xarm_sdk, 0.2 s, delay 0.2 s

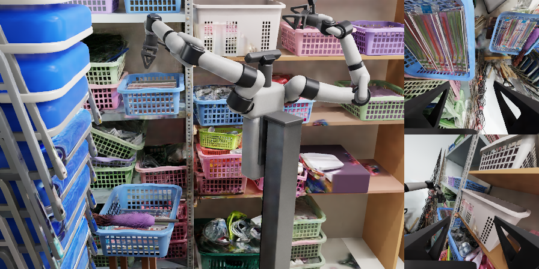R 103 -193 915, 88 43 20, 36 -88 31, 89. L 471 319 692, 20 12 -97, -83 54 -11, 88. Base. Camera -1288 1222 1061, 77 -53 -34, -57 -82 0
right.set_servo_cartesian([103.4, -192.8, 915.0, 57.8, -68.3, 146.3])
right.set_gripper_position(843)
left.set_servo_cartesian([471.0, 318.6, 692.2, -173.8, 11.9, -121.8])
left.set_gripper_position(833)
base.move(0.0, 0.0, 0.0)

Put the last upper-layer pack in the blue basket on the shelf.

right.set_servo_cartesian([103.3, -192.8, 914.9, 57.8, -68.3, 146.2])
left.set_servo_cartesian([470.4, 320.0, 692.4, -173.9, 11.9, -121.7])
left.set_gripper_position(850)
